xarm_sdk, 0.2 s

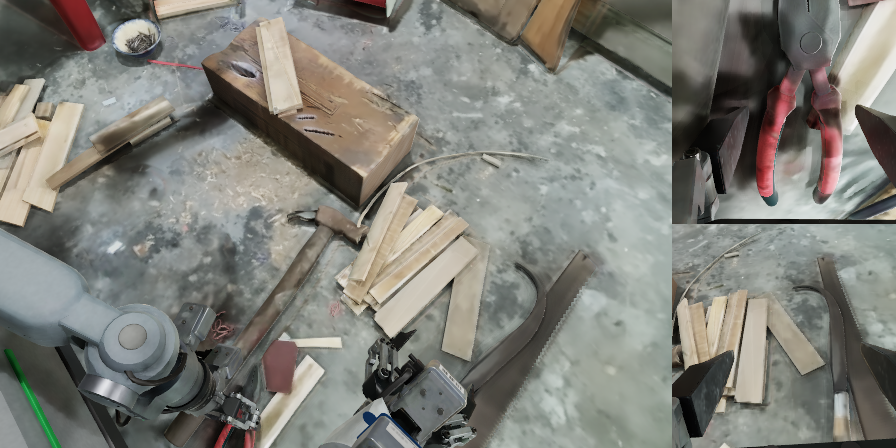R 442 -279 265, 76 6 -64, 8 -100 0, 84. L 185 -155 22, 0 -36 -93, 58 -76 29, 68. Camera 310 -242 793, 26 30 -92, 77 -64 0
right.set_servo_cartesian([441.6, -278.6, 265.5, 179.9, -50.1, 4.7])
right.set_gripper_position(707)
left.set_servo_cartesian([185.4, -154.6, 21.8, 162.7, 11.9, 33.6])
left.set_gripper_position(570)

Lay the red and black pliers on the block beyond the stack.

right.set_servo_cartesian([441.5, -278.5, 265.3, 179.9, -50.1, 4.7])
right.set_gripper_position(715)
left.set_servo_cartesian([186.7, -157.1, 17.0, 162.8, 11.7, 33.5])
